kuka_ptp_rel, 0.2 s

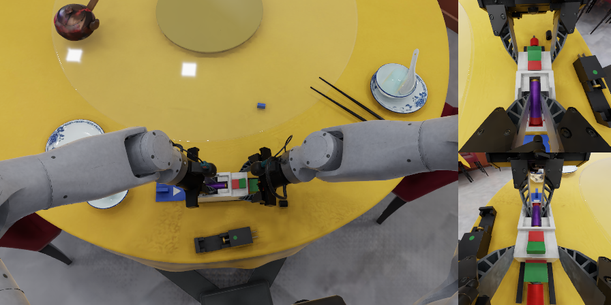R joints -8 -44 -46 -96 59 -6 15, 339 -60 37, 10 68 -72, 99 -15 -1, 62. L joints 6 -58 37 -90 -50 12 -28, 351 15 37, -7 -49 -87, -99 16 -1, 18. Camera 104 19 856, 37 -7 -93, -19 -98 0

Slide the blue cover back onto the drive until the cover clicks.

R: GRIP(50.1)
L: PTP_REL {A1 1.69, A2 1.03, A3 -0.37, A4 2.00, A5 0.08, A6 -4.35, A7 -1.05}
L: GRIP(4.2)
